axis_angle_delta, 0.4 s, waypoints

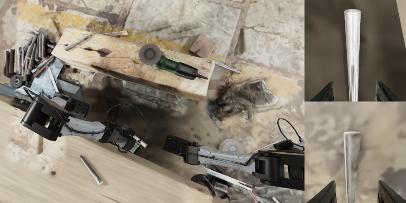R 148 -735 -78, 4 -3 -100, -70 -71 -1, 45. L -52 -31 -70, -8 -27 -96, -95 30 -1, 45. Camera 93 -202 872, 7 14 -99, 34 -93 -10

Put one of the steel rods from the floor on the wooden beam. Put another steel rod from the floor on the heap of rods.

right position: 0.4 0.4 -6.4; rotation: 0.27 0.30 -0.91 3.2; gripper: 4.4
left position: -0.3 -1.7 -6.6; rotation: -0.72 0.54 -0.43 1.4; gripper: 4.4
